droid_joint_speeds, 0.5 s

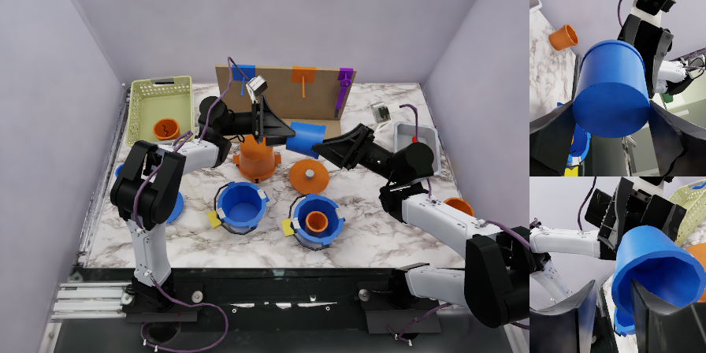R joints 13 73 30 61 -47 57, 289 -91 287, 48 86 20, 69 -22 -69, 35. L joints -23 115 67 65 67 -85, 343 -22 258, -2 -99 11, -36 11 93, 71. Camera -109 44 852, 49 -1 -87, -1 -100 0

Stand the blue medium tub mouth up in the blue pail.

[0.00, 0.01, 0.01, -0.01, 0.01, -0.01, 1.00, 0.00, 0.00, 0.00, 0.00, 0.01, 0.00, 0.66]
